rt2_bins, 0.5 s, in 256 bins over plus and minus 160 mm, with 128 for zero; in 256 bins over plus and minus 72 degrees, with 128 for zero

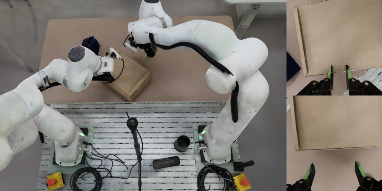R 396 -1 120, -19 16 -97, 64 77 0, 87. L 267 164 120, 20 -22 -95, -73 -69 0, 29. Camera -289 -28 1174, 39 1 -92, -1 -100 -2

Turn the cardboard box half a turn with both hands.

0 139 144 124 129 129 129 0 91 139 123 135 134 141 0
